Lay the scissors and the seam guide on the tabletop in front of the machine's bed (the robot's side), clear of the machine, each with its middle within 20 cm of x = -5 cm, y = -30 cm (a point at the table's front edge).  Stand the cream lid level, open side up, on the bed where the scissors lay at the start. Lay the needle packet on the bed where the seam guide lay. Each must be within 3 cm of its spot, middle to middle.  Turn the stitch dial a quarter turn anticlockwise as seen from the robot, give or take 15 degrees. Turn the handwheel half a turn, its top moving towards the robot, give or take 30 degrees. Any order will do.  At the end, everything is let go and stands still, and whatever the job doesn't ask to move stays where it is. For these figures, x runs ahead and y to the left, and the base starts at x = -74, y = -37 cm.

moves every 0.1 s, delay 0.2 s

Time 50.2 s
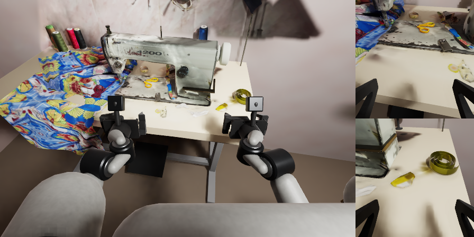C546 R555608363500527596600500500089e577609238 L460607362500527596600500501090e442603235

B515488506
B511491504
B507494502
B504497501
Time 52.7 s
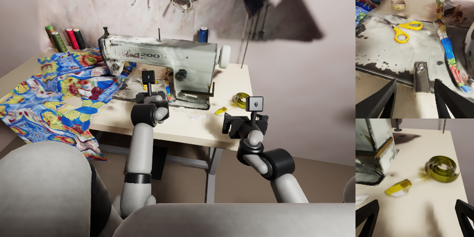C546 R553608361500527596600500500089e576609236 L475613389491547588599498511045e474607268

L502496508e520495507
L502497507499498500500e523495506
L505499506
L502502504
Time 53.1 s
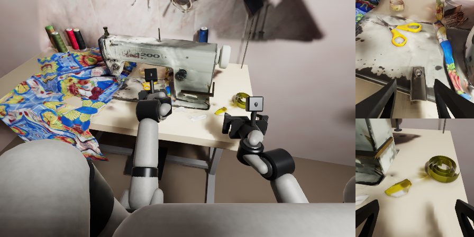C546 R553608361500527596600500500089e576609236 L477611393490547588599499512045e479606271

L498500502
L497498501e509498501
L497497501e509498501
L500497500
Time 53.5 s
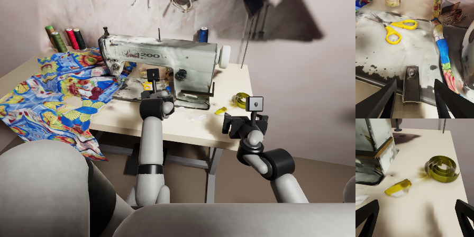C546 R553608361500527596600500500089e576609236 L477614393490549586599499513045e482605272

L498500499
L498500499
hold
hold
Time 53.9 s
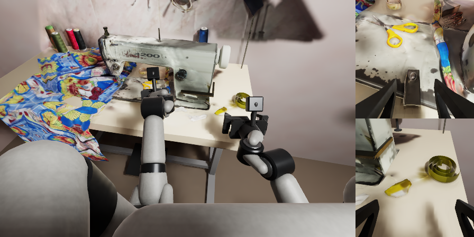C546 R553608361500527596600500500089e576609236 L477613394489549587599499513045e484605272

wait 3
L498504507
L496510514499500500500
L497515514
L500510513e512494507
L501506508e514495503
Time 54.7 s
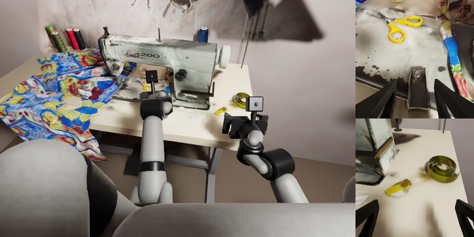C546 R553608361500527596600500500089e576609236 L475618396488551585599499514045e484604274

L503504503
L503504501
L502506500
L501505500
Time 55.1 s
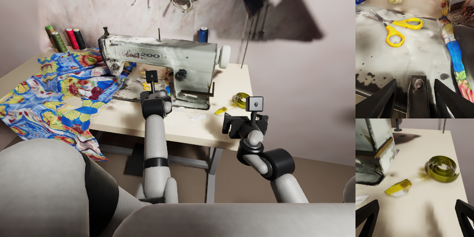C546 R553608361500527596600500500089e576609236 L475620399489550586599499514045e487603275

L500504500e509498499
L500503500e510497499
L502504500
L502504500500501500495
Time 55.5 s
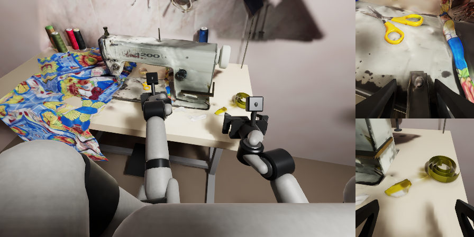C546 R553608361500527596600500500089e576609236 L475621399489549586599499513045e488603275

L501503499499501500495
L501503499499500500492
L502502500499500500492
L502502499499501500492
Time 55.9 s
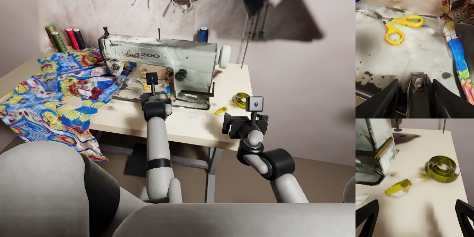C546 R553608361500527596600500500089e576609236 L475621400489549587599499514039e489603275

L502502499499501500492
L503502499499501499492
L502501500499500499492
L501501499499500500492
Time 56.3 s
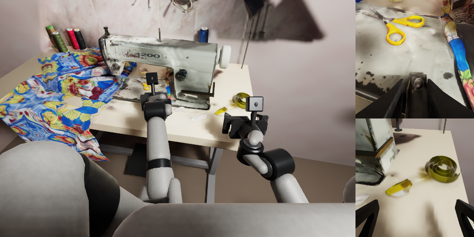C546 R553608361500527596600500500089e576609236 L475621400488549587599499514026e489603275

L501502499499500500495
L501502499500500500495
L501493496500500500506
L501484492
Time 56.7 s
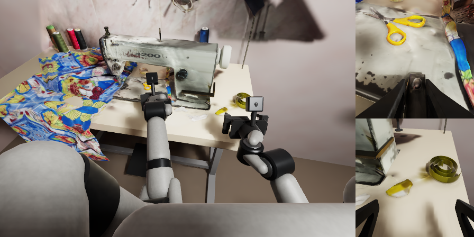C546 R553608361500527596600500500089e576609236 L475621400489549587599499513024e489603275

L500477490
L498471493
L496475498503499501500
L496483501503499501500e504497501
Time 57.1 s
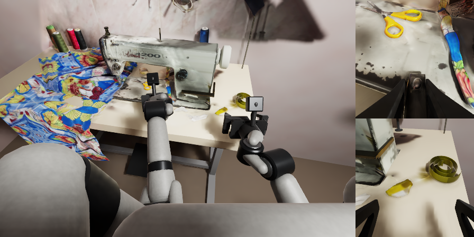C546 R553608361500527596600500500089e576609236 L477620396490552585599498513024e490603273

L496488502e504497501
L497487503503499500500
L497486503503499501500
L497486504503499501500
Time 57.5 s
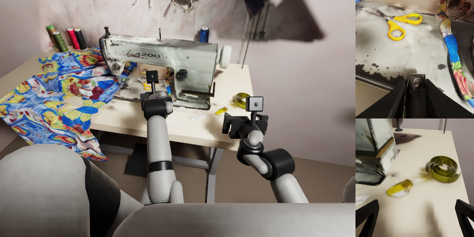C546 R553608361500527596600500500089e576609236 L476618395490552585599499513024e490604273

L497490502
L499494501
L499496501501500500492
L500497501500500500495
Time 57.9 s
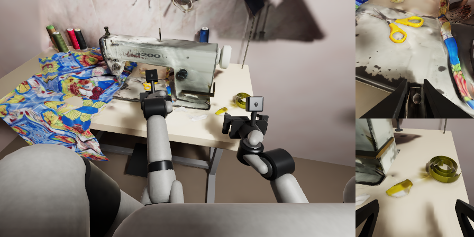C546 R553608361500527596600500500089e576609236 L476616395489551585599499513019e490603273

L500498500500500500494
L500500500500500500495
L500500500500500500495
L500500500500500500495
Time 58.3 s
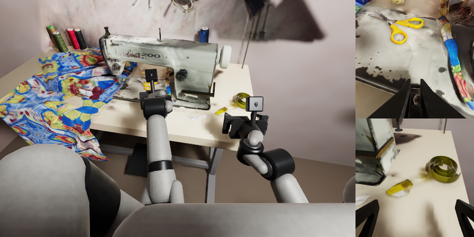C546 R553608361500527596600500500089e576609236 L475616395489551585599499514009e490603273

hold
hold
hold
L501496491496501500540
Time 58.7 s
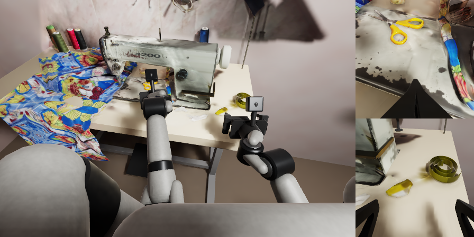C546 R553608361500527596600500500089e576609236 L475616395489551585599499514000e490603273

L502492484493502499540
L503490483493503499536
L500495490496501500516
L500496492496501501505
L501496491496501500500
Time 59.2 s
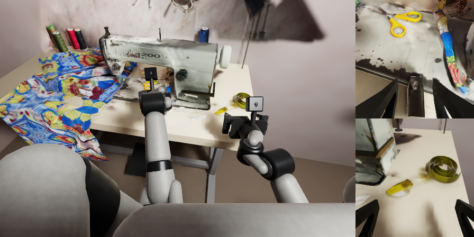C546 R553608361500527596600500500089e576609236 L476613390491557582599498512043e490604273

L501494492497502500500
L501495492497502500500
L501496493497501500500
L501495493497501500500
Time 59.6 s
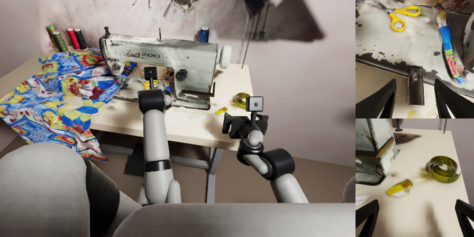C546 R553608361500527596600500500089e576609236 L477612387493561579599499510045e489604273

L501495493497501500500
L500496495
L501498498
hold
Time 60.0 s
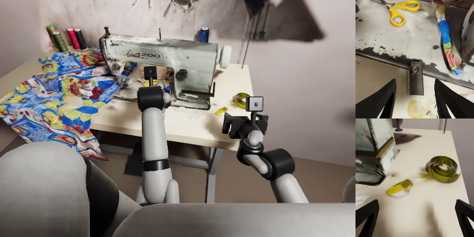C546 R553608361500527596600500500089e576609236 L477611384493564577600499510045e488604273

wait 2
L500504504503501501500
L500509509507501501500
L500514513510501501500
L501523512509501500500
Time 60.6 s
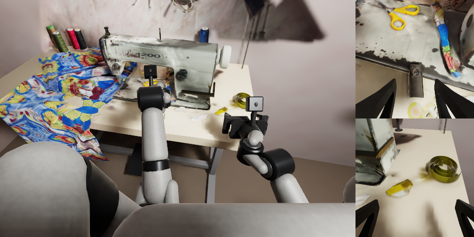C546 R553608361500527596600500500089e576609236 L477610386493560580600499509045e487604272

L499522510506500500500
L501519508503500499500
L501512505
L500508502
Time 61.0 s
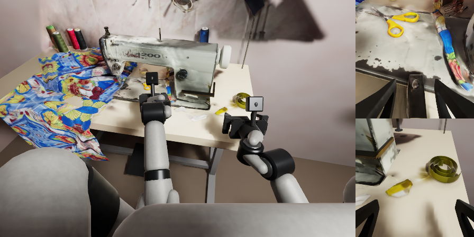C546 R553608361500527596600500500089e576609236 L477617391493551586600501508045e488606268

L501505501
L502506500
L501506500
L501506499
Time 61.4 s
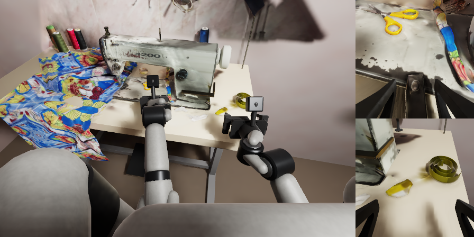C546 R553608361500527596600500500089e576609236 L477620392493550586600501508045e488606268

L500506499
L500505500
L500504500500500499495
L501503499499500499495
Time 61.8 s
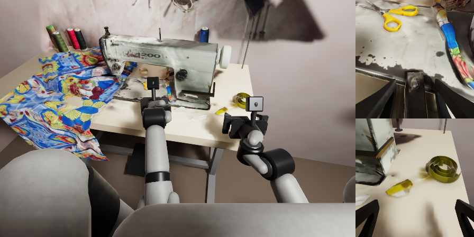C546 R553608361500527596600500500089e576609236 L477621392493550587600501508045e488606268

L500503499499500499492
L500502500499500499492
L500502500500499499492
L500502500500499500492
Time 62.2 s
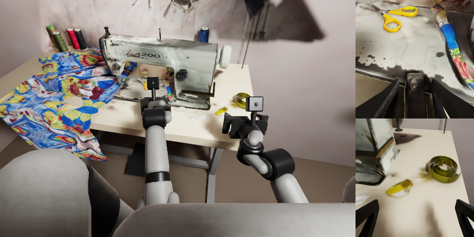C546 R553608361500527596600500500089e576609236 L477621392493549587600500508036e488606268

L499503498499499500492
L499502498499500500492
L499501499499500500492
L499501499499500500495
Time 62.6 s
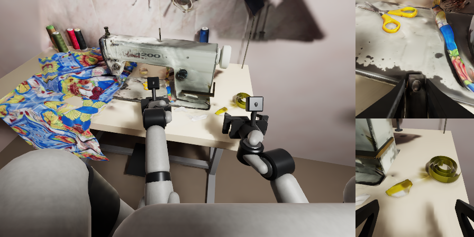C546 R553608361500527596600500500089e576609236 L477621392493549587600500508025e488606268

L500500499499500500495
L500491496500500500506
L501483492
L502478491
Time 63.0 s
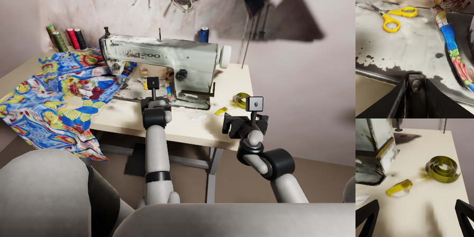C546 R553608361500527596600500500089e576609236 L477621392493549587600499508024e489606268

L503471494
L501478498
L500485502
L500491502
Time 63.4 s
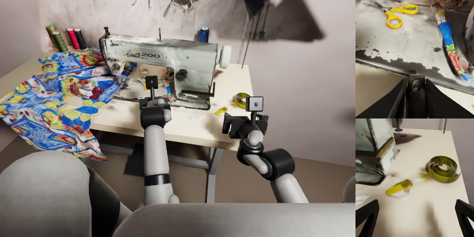C546 R553608361500527596600500500089e576609236 L477617388494552585600498509024e488607266

L501491502
L501492503
L501492503
L501492502
L501494501
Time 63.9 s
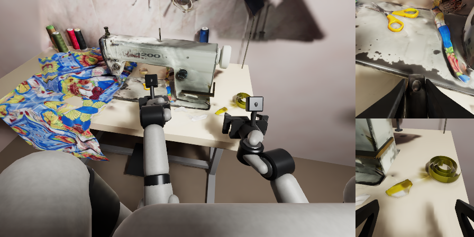C546 R553608361500527596600500500089e576609236 L477616388493551586600499509024e488607266

L500496501
L499497501
L499497500
hold
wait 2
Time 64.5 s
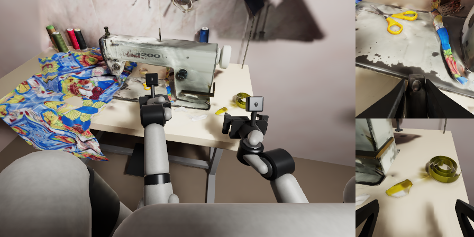C546 R553608361500527596600500500089e576609236 L477615388493551586600499508024e488607266

hold
L503499496499506500500
L507499492499512500500
L511500488498517500500
L513502486498520500500
L513501485498521501500
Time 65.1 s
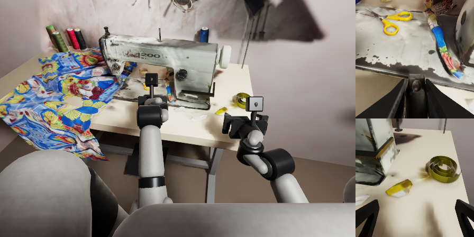C546 R553608361500527596600500500089e576609236 L478615386502551586600500498024e483608264

L512501485498520501500
L512500485498520501500
L512500484498521500500
L511500484498521500500
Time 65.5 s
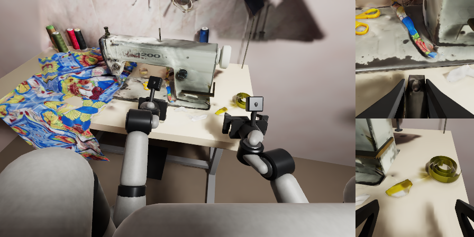C546 R553608361500527596600500500089e576609236 L484615380525553581595501470024e469609260

L511500485498520501500
L513499485498521501500
L513498485498521500500
L511498484498520500500
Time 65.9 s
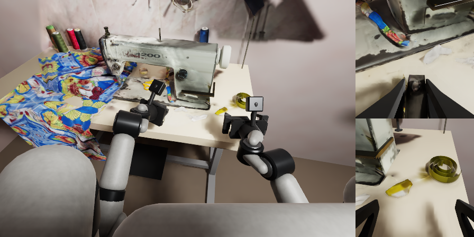C546 R553608361500527596600500500089e576609236 L489616374546556569583501444024e456607258

L511499484498520500500e469483503
L511501485498520501500e470482505
L510502486498520501500
L513511491498514500500
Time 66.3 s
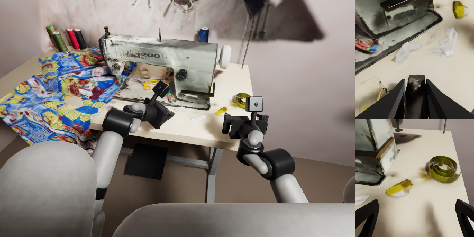C546 R553608361500527596600500500089e576609236 L494615368564557552563500423024e445603259

L514518498498508500500
L510516499498504500500
L503508501
L501502501
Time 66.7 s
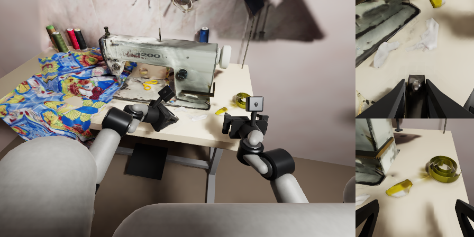C546 R553608361500527596600500500089e576609236 L498620365571559539549499413024e440599261

L501501501
L500502500500500499516
L500501500500500499516
L501501500500500499511
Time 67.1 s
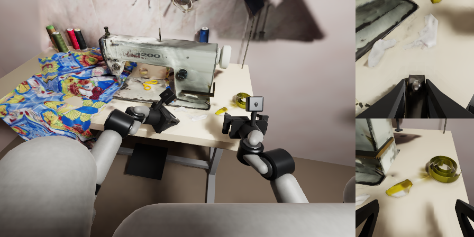C546 R553608361500527596600500500089e576609236 L499622365571559539548500412026e440599261

hold
hold
hold
hold
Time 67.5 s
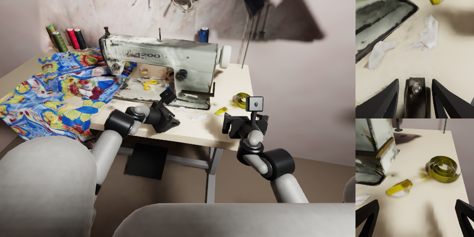C546 R553608361500527596600500500089e576609236 L499621365571558539548500412039e441599261

L492488496
L484476492501500501500
L491474496507500505520
L500481502512499509520
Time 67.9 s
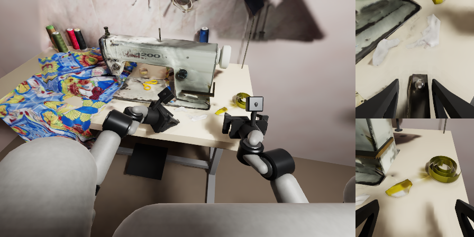C546 R553608361500527596600500500089e576609236 L496620365571558540549500413039e440599260

L504486507514498511511e489491500
L504487508515498511500e489490502
L504489508515499512500
L504485510516499512500
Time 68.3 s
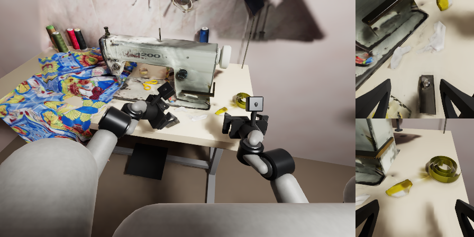C546 R553608361500527596600500500089e576609236 L495613367562559551551519416058e436597259

L505486510515498511500
L505485510515498511500
L505484510516499511500
L505484510516499511500
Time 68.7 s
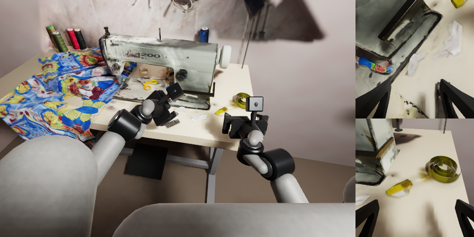C546 R553608361500527596600500500089e576609236 L496609371551556565548545424058e435595260

L504486510515498511500
L505486510515498511500e495488511
L503487511515498511500e495488512
L502486511515498511500
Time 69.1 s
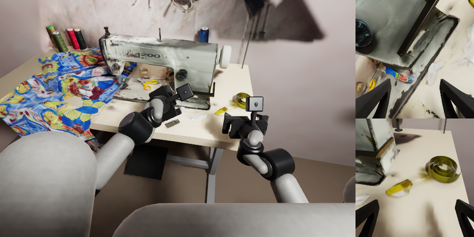C546 R553608361500527596600500500089e576609236 L499603375541547578541567438058e434593263

L503486511516498511500
L505487510515498511500
L505487510515498511500
L505484511516498510500
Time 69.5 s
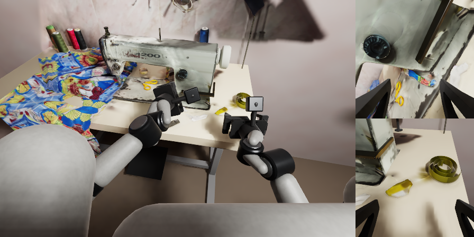C546 R553608361500527596600500500089e576609236 L500599379531535588530584456058e434591266

L505485510515498510500
L506485510515498511500e505493513
L506484510515498511500e506493514
L504484511515497510500
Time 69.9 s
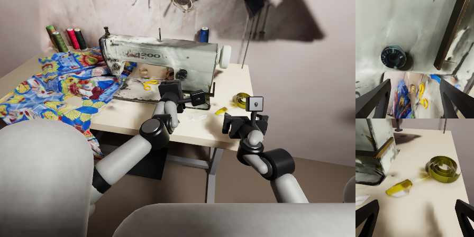C546 R553608361500527596600500500089e576609236 L502594383524517595515596479058e436590271

L503486509514498509500
L505489507511499508500
L503492504506499504500
L503495501
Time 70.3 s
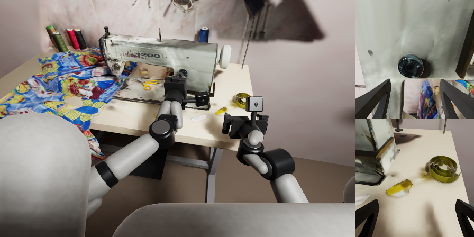C546 R553608361500527596600500500089e576609236 L503590387520504598504600496058e439589274

L501497500
hold
L500498499
L500498499
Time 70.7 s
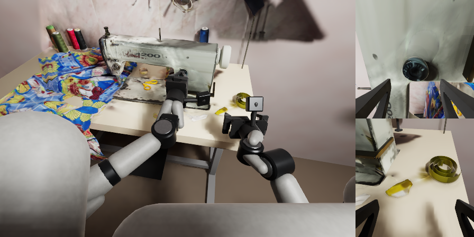C546 R553608361500527596600500500089e576609236 L503589387519501598502600499058e440589276

L501498500
L500497500
L500498500
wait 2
L501499506
L502499512
L503498513
L503496511
